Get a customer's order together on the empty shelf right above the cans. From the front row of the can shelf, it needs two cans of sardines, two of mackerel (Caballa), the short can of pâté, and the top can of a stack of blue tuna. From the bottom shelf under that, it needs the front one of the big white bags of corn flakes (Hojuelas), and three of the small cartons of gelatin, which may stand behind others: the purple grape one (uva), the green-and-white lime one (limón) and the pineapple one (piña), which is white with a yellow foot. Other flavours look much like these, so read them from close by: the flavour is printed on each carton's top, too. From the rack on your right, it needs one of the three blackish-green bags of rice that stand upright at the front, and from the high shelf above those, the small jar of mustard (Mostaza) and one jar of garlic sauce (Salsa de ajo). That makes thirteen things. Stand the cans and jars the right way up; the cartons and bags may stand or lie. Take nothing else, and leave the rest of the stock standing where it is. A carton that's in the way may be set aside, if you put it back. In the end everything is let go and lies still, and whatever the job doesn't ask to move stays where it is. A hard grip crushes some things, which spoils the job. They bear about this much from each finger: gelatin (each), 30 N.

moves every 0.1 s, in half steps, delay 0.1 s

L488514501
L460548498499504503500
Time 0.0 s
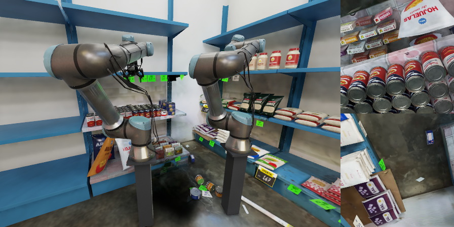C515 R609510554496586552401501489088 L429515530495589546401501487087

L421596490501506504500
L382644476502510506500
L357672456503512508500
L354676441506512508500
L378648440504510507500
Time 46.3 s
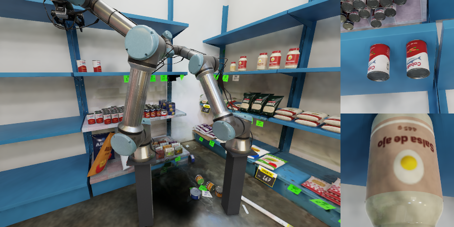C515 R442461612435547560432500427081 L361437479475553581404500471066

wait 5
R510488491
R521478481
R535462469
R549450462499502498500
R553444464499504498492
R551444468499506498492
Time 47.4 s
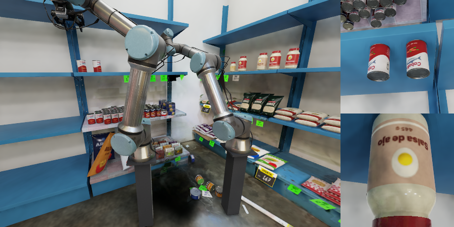C515 R446457608435547560432500427081 L361437479475553581404500471066

R539458479499504498492
R525472488
R516484494
R509490499
R506494501
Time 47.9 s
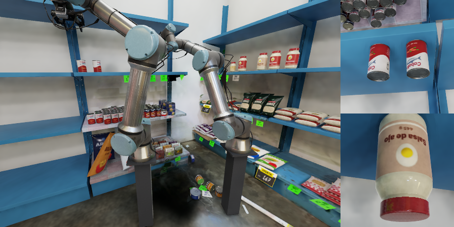C515 R451451604437548561431500428073 L361437479475553581404500471066

R504498502
R503498501
hold
hold
hold
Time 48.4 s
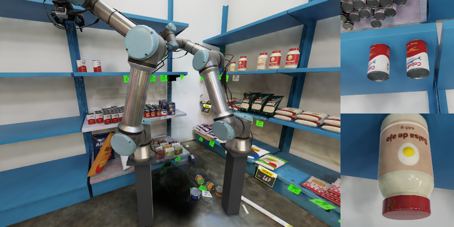C515 R451450605437548561431500428073 L361437479475553581404500471066

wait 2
R520504523500508500500
R583512584497528499500
R686524669494556499500
R677524658494552499500
R785536723492580498500
R730530673494564499500
R678524628494550499500
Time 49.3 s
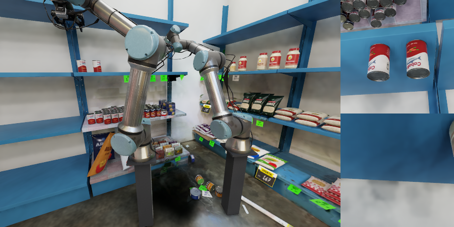C515 R474452625453549574415499447073 L361437479475553581404500471066

R783534666493574500500
R730530630494558499500
R687524603494548499500
R815532635494576499500
R758526604496562501500
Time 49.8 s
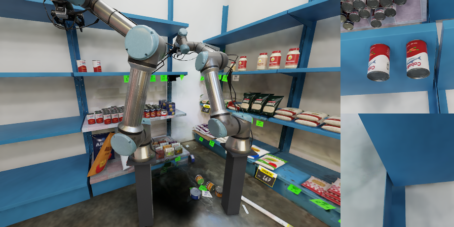C515 R509456646478551583403499476073 L361437479475553581404500471066

R713522583497552499500
R840526594497580499500
R776524570497564499500
R727520554497552499500
R845522547500580500500
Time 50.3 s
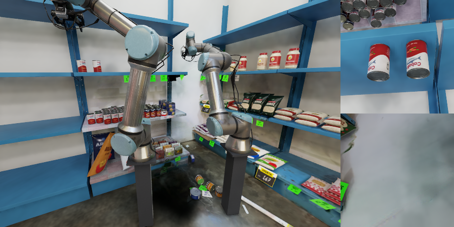C515 R555458661511552585401498513073 L361437479475553581404500471066

R778520532500564500500
R726518524500552500500
R830518502502576499500
R760516496501560497500
R710514493501548497500
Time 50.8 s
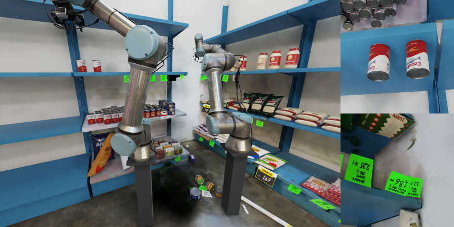C515 R597460665538552577411498545073 L361437479475553581404500471066

R789512467502566496500
R725510472502552496500
R801508442504570495500
R733508452502556496500
R748508434504560495500
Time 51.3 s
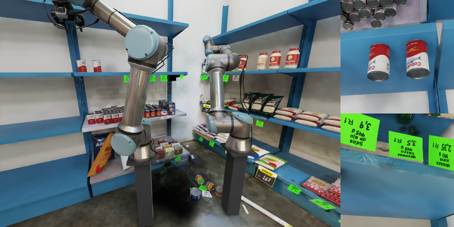C515 R631460661558550564426499567073 L361437479475553581404500471066

R706506441502550496500
R650506454502536496500
R596508471502524499500
R552508484500514500500
R527508494500506500500
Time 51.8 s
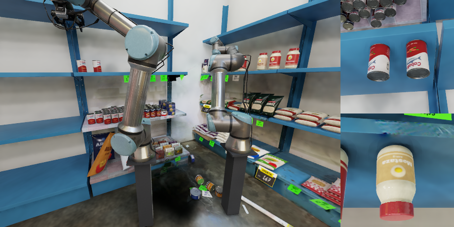C515 R658460653572547550444499583073 L361437479475553581404500471066

R513508498
R507506500
R504506502
R501504502
hold
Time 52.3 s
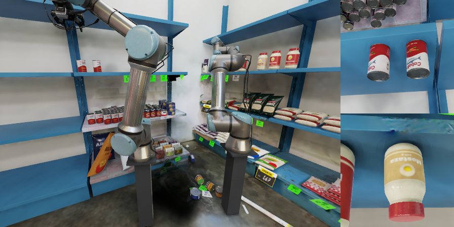C515 R661461652573547549445499584073 L361437479475553581404500471066

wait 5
R503506505500502500500
R509512510
R516518516499504498500
R520518518
R525520519
R528520520499504498500
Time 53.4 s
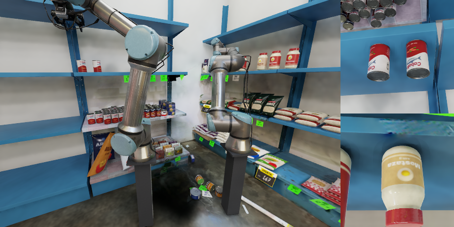C515 R662464654574548548446500584073 L361437479475553581404500471066

R529520519
R531520520
R532520519502504499500
R532518519
R531518518
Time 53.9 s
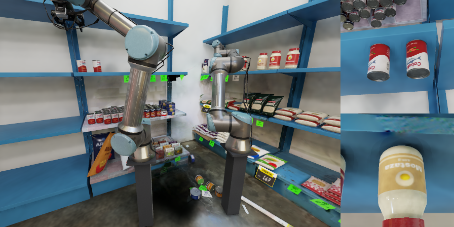C515 R666467657575547546447500585073 L361437479475553581404500471066

R531516518
R526512514
R522510512
R517506508500500500460
R512502504500500500460
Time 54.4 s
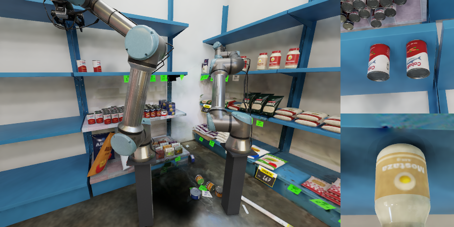C515 R670470660575547546448500585073 L361437479475553581404500471066

R508500502500500500460
R506498501
R504498499500500500460
R502498499500500500470
R502498499500502500470
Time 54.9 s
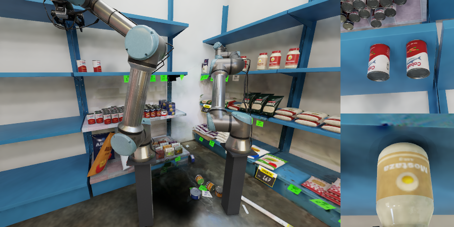C515 R671470660575547546448500585051 L361437479475553581404500471066

R501498497500502500470
hold
hold
hold
hold
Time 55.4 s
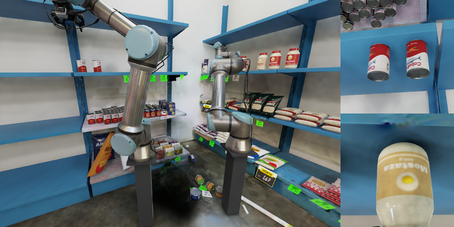C515 R672470660576547545449500586051 L361437479475553581404500471066

R490492499502498499490
R483484500
R471470496502494496490
R461456492504494495490
R449436489506492494490
R441424487507490493490
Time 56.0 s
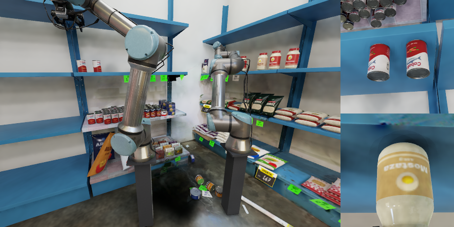C515 R669468660575546547447500585051 L361437479475553581404500471066

R429410485508490490490
R421398483508488490490
R421398483508488490490
R427402484508490490490
R446428488507492493490
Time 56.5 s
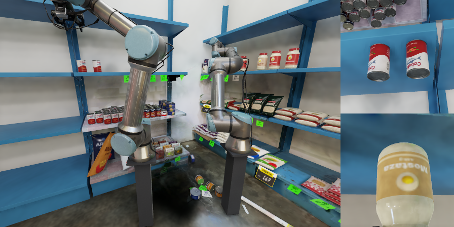C515 R659455658575541552443500582051 L361437479475553581404500471066

R464450490504496495490
R480470492
R489482495
R495490496
R497494499
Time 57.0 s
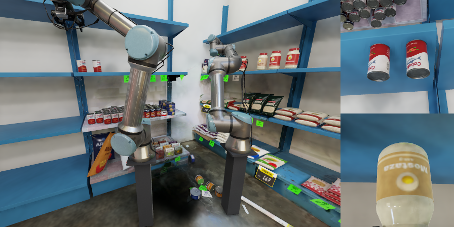C515 R653448657575538555441499581051 L361437479475553581404500471066

hold
hold
hold
R501504502
R501504502
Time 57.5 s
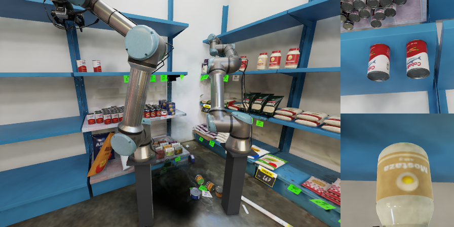C515 R653447657575538555441500581051 L361437479475553581404500471066

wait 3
R462508516500490500490
R357522556497466502490
R194542597492428506490
R212536588493434504490
R265530567495446503490
R148544564493422504490
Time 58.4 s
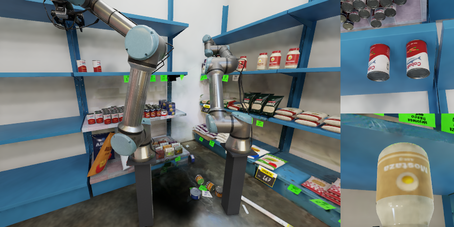C515 R628451666561540568426500567051 L361437479475553581404500471066

R217534546495438503490
R269526533495450503490
R122540516492420503490
R192532505494436502490
R245522498496446501490
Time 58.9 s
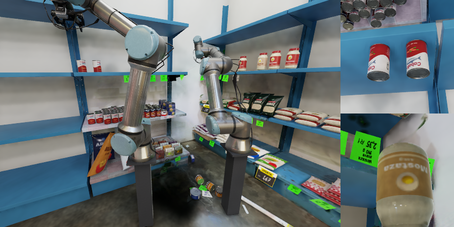C515 R586457673536544582408500540051 L361437479475553581404500471066

R107532456496418501490
R184524457496434501490
R240520461498446501490
R126530407496420501490
R206522418498436501490
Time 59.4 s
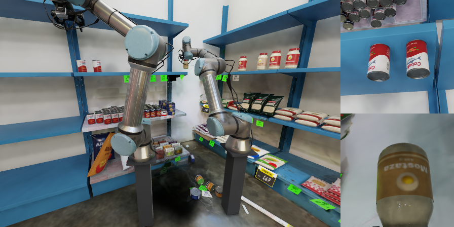C515 R538462669505546588400501506051 L361437479475553581404500471066

R262518429498448501490
R185522377498430501490
R258518398500446500490
R305514414500456500490
R271516382500448500490
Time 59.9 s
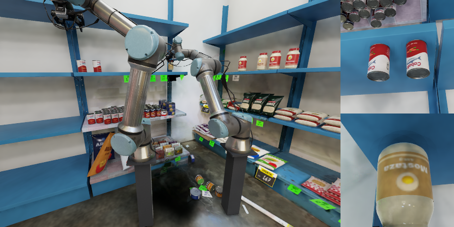C515 R491465654474547584404500471051 L361437479475553581404500471066

R291514383500452500490
R329510400500460500490
R383506430500472500490
R436502459500484500490
R467500479501492502490
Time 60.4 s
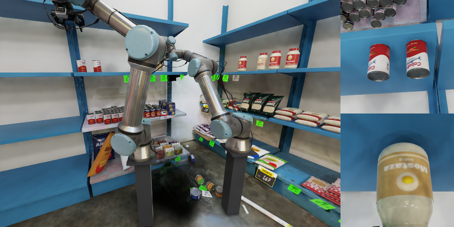C515 R468467642459547578412500453051 L361437479475553581404500471066

R485498488
R492498496
R498498497
R501494497
R502494499
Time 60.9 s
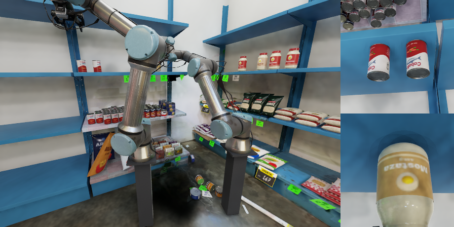C515 R465468640457547577413500451051 L361437479475553581404500471066

R503494498
R503496501
R503498501
hold
hold
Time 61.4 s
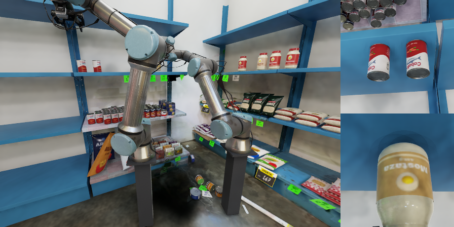C515 R465467640457547577413500451051 L361437479475553581404500471066

hold
R498510501
R497516499
R496522501
R494524499
R494522499
R494520499
R494514499499500498514
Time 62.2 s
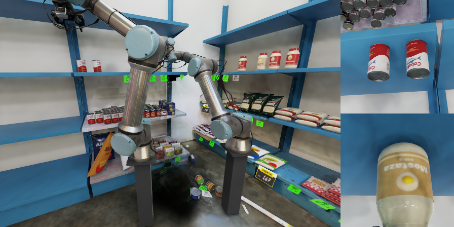C515 R465470640457547577413500451051 L361437479475553581404500471066

R497510499499500498512
R497506499500500500512
R497506499500500500512
R497506499500500500512
R497504499
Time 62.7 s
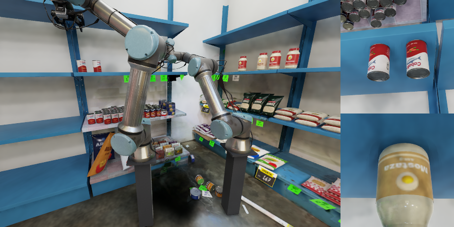C515 R464471640457547577413500452063 L361437479475553581404500471066

R497504499
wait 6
R510484486
R521468471
R541438453496502501500
R557412442491504501500
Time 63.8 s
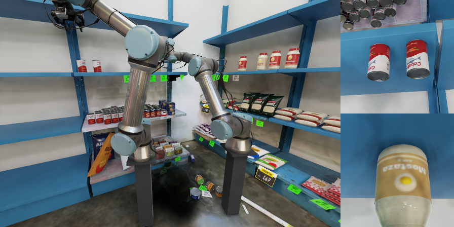C515 R465469638457547577413500451063 L361437479475553581404500471066

R571392440488508503500
R580380444486510505500
R576382451486510505525
R568394461486510505525
R550424474491508504525
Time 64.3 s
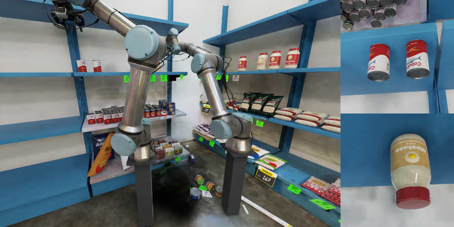C515 R474455630459551576411496455063 L361437479475553581404500471066

R533450485494506502525
R519474492497504502515
R509490499
R506498501
R504500502
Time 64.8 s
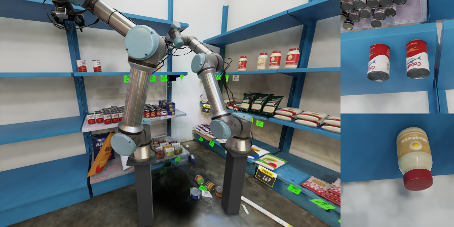C515 R479447627460552575410493457088 L361437479475553581404500471066

R502502503
hold
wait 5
R511508509497504499500
R545536542493516500500
R600580587484536498500
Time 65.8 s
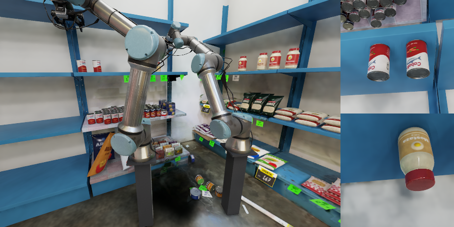C515 R480448628461553576409493459088 L361437479475553581404500471066

R670632638476558500500
R652620622478552500500
R716660649474572498500
R669624611480556499500
R744668633477578498500
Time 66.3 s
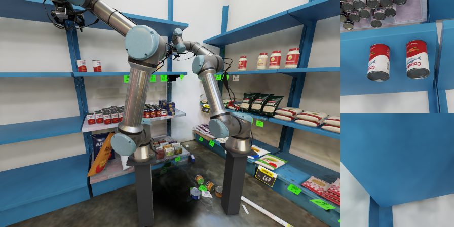C515 R504466647483561577401490487088 L361437479475553581404500471066

R694632598482560498500
R779678613479584497500
R723638584483566497500
R670604559487550499500
R744642562485572496500
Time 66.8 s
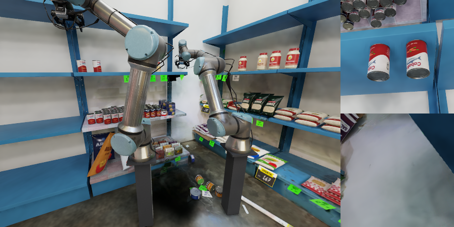C515 R538488663511569572403492524088 L361437479475553581404500471066

R693614543488556496500
R804670543484586491500
R746636529487570492500
R690604517491554494500
R763636501491574490500
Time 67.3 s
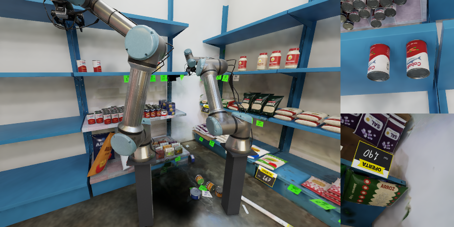C515 R569506669534572560415496553088 L361437479475553581404500471066

R707606496493558490500
R809650472492584484500
R746618472493566486500
R685590474495550489500
R744612447495566482500
